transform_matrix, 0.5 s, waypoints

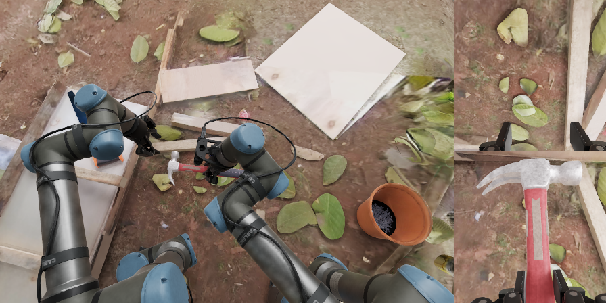R 370 108 315, -4 42 -91, 100 9 0, 29. L 424 308 315, 6 -29 -96, 97 22 0, 59. Camera 124 -15 1135, 37 8 -93, 20 -98 0
right matrix: -0.083 0.996 -0.038 0.370 0.904 0.091 0.417 0.108 0.419 0.001 -0.908 0.315; gripper: 0.029
left matrix: -0.213 0.975 0.063 0.424 0.932 0.222 -0.286 0.308 -0.293 -0.002 -0.956 0.315; gripper: 0.059

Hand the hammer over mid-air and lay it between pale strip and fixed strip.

right matrix: -0.084 0.996 -0.038 0.370 0.904 0.092 0.417 0.108 0.419 0.001 -0.908 0.315; gripper: 0.000
left matrix: -0.077 0.996 0.035 0.362 0.902 0.085 -0.424 0.181 -0.425 -0.001 -0.905 0.399
